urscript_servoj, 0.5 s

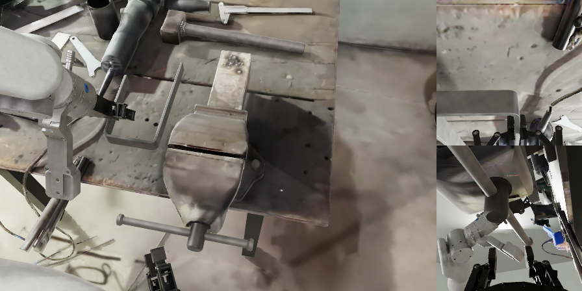R joints -70 22 -18 -124 96 10 47, 179 -67 83, 87 46 20, 0 39 -92, 34. L joints -125 23 131 -117 7 5 -51, 419 88 72, 45 1 -89, -5 100 -1, 5. Camera 63 -188 626, 51 12 -85, 20 -98 -2
servoj([-1.2220, 0.3790, -0.3112, -2.1697, 1.6730, 0.1801, 0.8256]) # right
rq_move(131) # right
servoj([-2.1810, 0.3960, 2.2936, -2.0366, 0.1294, 0.0857, -0.8977]) # left
rq_move(237) # left

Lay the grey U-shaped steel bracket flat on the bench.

rq_move(129) # right
servoj([-2.0089, 0.3800, 2.2930, -1.9961, 0.2529, 0.1586, -0.9242]) # left
rq_move(255) # left
